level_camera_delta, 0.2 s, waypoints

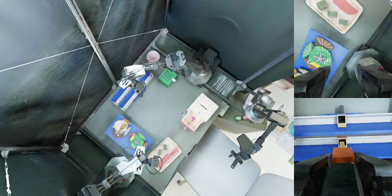R -126 1323 413, 1 100 0, -65 0 -76, 38. L -59 1279 -81, 0 100 0, -13 0 -99, 52. Camera 1511, -1 97 22, 100 1 0

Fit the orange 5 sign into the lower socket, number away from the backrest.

R517485514501518498490 L500500500500500500501
